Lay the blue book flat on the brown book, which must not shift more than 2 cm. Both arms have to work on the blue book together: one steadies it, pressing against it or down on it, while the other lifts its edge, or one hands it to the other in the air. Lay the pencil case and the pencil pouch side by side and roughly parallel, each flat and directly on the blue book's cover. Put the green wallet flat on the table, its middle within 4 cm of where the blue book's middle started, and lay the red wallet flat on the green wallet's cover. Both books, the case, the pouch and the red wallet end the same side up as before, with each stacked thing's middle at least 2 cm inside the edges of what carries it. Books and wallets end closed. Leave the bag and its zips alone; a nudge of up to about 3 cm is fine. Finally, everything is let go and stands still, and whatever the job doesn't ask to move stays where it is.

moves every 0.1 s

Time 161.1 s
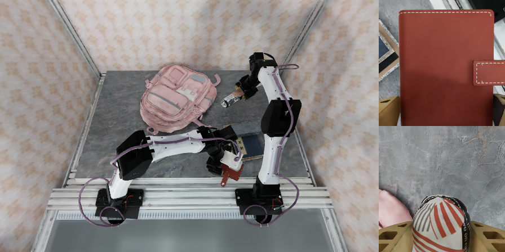C561 R568689402483596524551529419043 L540698307541590483454504412079

R499502502 L500502500
R499502501 L500502500
R499502500
R499503499
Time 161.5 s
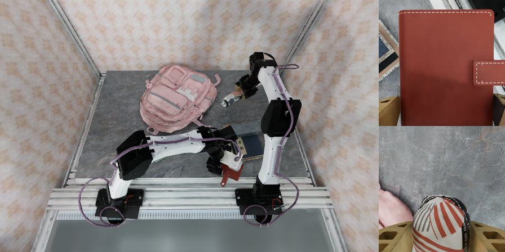C561 R568689403483595525551530419043 L540698307541590483454504412079

R499503499
R500503499
R500503499
R500502499
R500502499
R500502499
R505497489502505500500 L486501504500494499500
R510491479506510500500 L471500508501488498500
R512483474509513499500 L464496511502484497500
R514471477513514499500 L470478518505481491500
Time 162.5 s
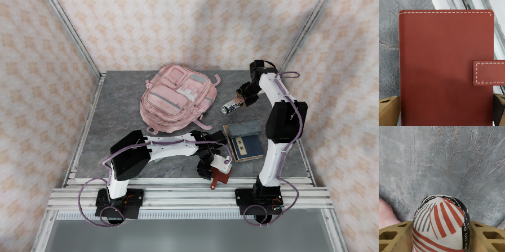C561 R569691392485596524545528415043 L527706306534592481460496408079

R515469480514513499500 L481465525509479486500
R515477474510513499500 L481467526509479486500
R513486480506510499500 L487474524508482489500
R513491478505509499500 L484479523508482491500
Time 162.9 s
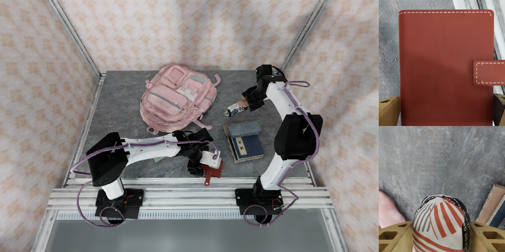C561 R572685382489594533537534414043 L519701309542590489474500403079

R513492474504508499500 L481481523508481492500
R514493465504508499500 L472481523508479492500
R512490474504507499500 L480479523508482491500
R511491475505507499500 L481478524508482491500
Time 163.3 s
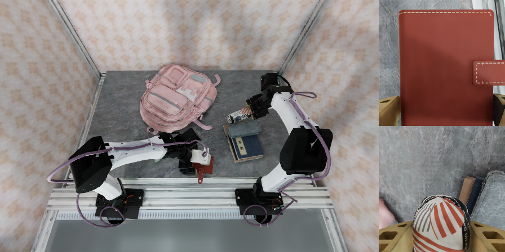C561 R574684371492594534532535412043 L509701312544590497489502401079

R511494472504507499500 L479480524508481491500
R513498463502507499500 L471482524508479492500
R512496471502506499500 L477482522508482493500
R512495472502507499500 L477482521508482493500
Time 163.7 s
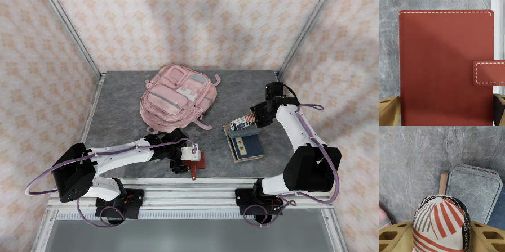C561 R577683360494593536528537411043 L500700315545589504502503400079

R511498468501507499500 L475484521508481493500
R512501459501507499500 L467486521508479494500
R510499467501506499500 L474485520508482495500
R511499467501506499500 L473485520508483495500
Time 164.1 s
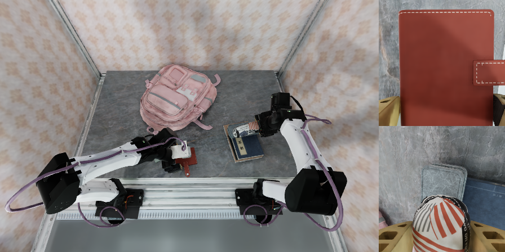C561 R579683350496592540524539411043 L490699317546588512517505402079

R511501465501507499500 L467487519507482495500
R512504460501508499500 L460490518506481496500
R509514469498505500500 L457490518506480496500
R507525482494503500500 L456490517506480496500
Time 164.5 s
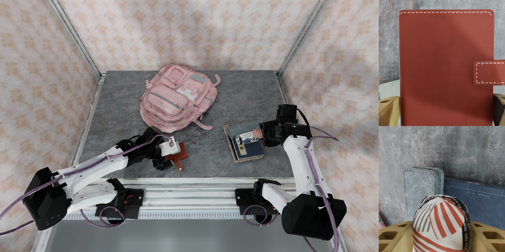C561 R582684339500590543518542411043 L478697322547586523534506406079

R504532490490501501500 L459492514505482497500
R502536495487500502500 L460496514504482497500
R502536499485500502500 L461499515503483498500
R502527501489499502500 L472500511503488498500
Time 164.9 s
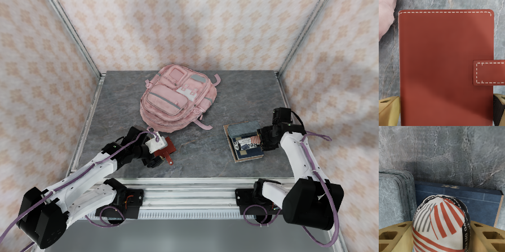C561 R582695336498596529516529406043 L464698327542585532553507415079

R502520500491499501500 L486512507497495502500
R502513500493499501500 L497522504492501505500
R502511501494499501500 L500524504490502505500
R502509501494499501500 L501517506493501504500
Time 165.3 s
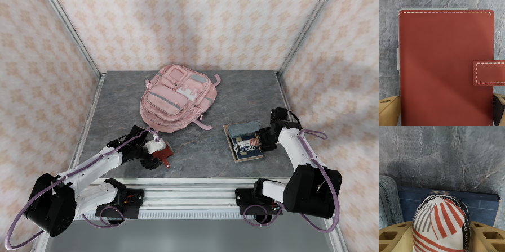C561 R582699335496597522516523404043 L460707325535591521554499416079

R502504503497499500500 L504499513
R502502503 L504494513504500499500
R502501503499499500519 L504494513504500499500
R502501503499499500519 L504493512505500499500
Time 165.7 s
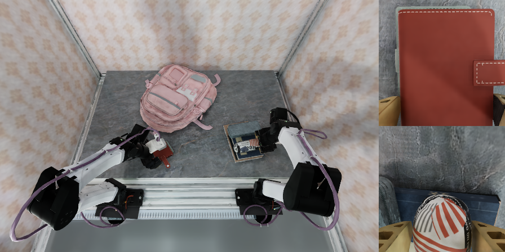C561 R582700335496598521515521404054 L461709325534593517553497415079

R502501503499499500512 L503493512505499499500
R502501502 L503493511505499499500
R501500503 L503493511505499499500
R501498503 L503494511505499499500
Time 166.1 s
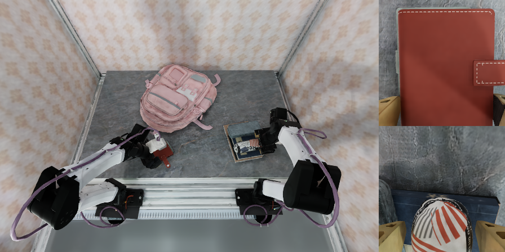C561 R583701335496598519516520403060 L461709325534592518553497415079

R501497503 L502494510505499499519
R500497502 L502494509504499499519
L501495506503499500513
L499497504
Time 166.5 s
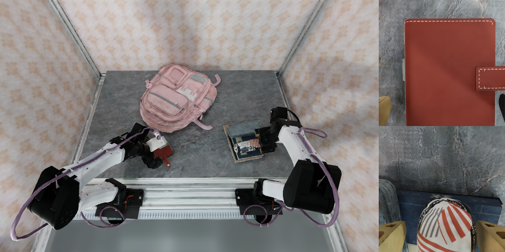C561 R583700336496598520516521404060 L462707328535591521553499415097

L498499502
L498500500
R500495501502500500500
R500491501505501499500
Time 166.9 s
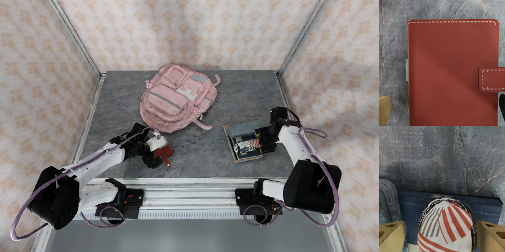C561 R583700336496598520516521404060 L462707328534591521553500415097

R500479502511501498500 L500495502503499499500
R500468502517501497500 L501490504505498497500
R500464501520502496500 L502478504511497494500
R500467499519502497500 L502470504516496491500
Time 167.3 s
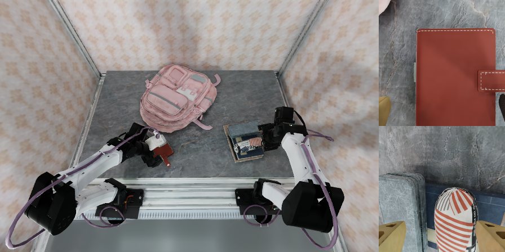C561 R583689338500592538517538409060 L462702330537588529555505416097

R499474497516502497500 L501468502518495490500
R499477496515502497500 L498474498516496491500
R499489495509502499500 L498487495510497494500
R500498496505503500500 L499495494506498496500
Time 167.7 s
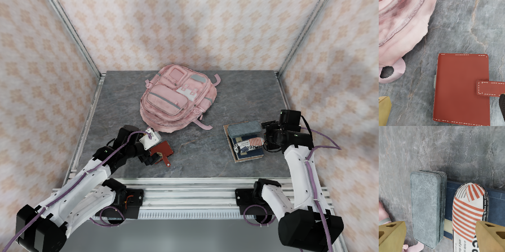C561 R583680338502585553519551416060 L462690331544576547559515421097

R500506496 L500501494503499497500
R500508496 L501502495503500498500
R500507497 L501501495503500497500
R500507497 L502500495504500497500
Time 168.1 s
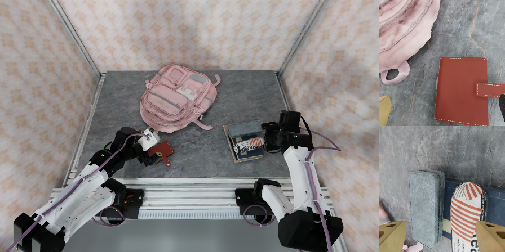C561 R583682337502586552518551416060 L462688331546572551560517422097

R500504499 L501503496502500498500
L502505497
R502498503 L501508498
R501499502 L501508498
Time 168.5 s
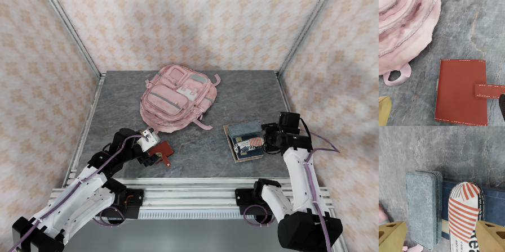C561 R583682337503585552516551416060 L462686331547571553560518422097

L501508497
L501508498
L501507498
L502504499
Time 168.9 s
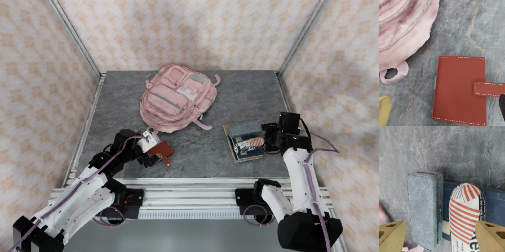C561 R584682337503585553516552416060 L462688330547572552560517422097

L502501500
hold
hold
hold
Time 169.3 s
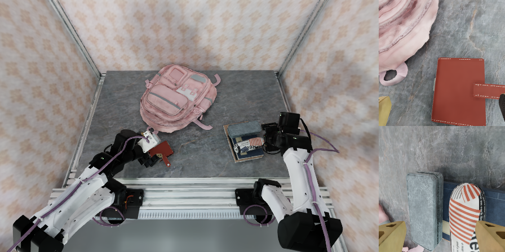C561 R584682337503585553516552416060 L462688330547571552560517422097

hold
hold
hold
hold
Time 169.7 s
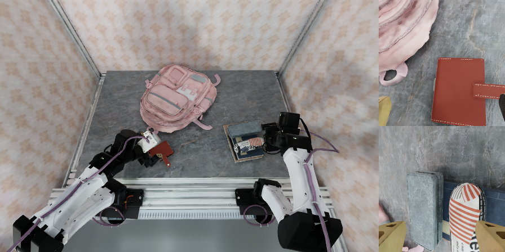C561 R583682337503585553516552416060 L462688330547571552560517422097

hold
hold
hold
hold
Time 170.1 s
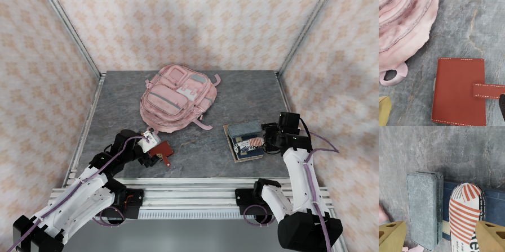C561 R583682337503585553516552416060 L462688330547571552560517422097

hold
hold
hold
hold
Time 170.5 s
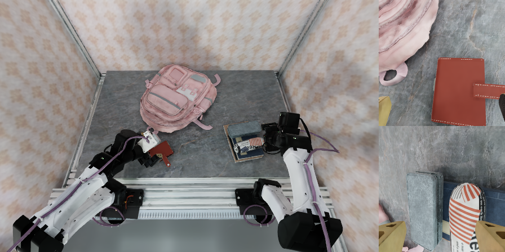C561 R583682337503585553516552416060 L462688330547571552560517422097

done
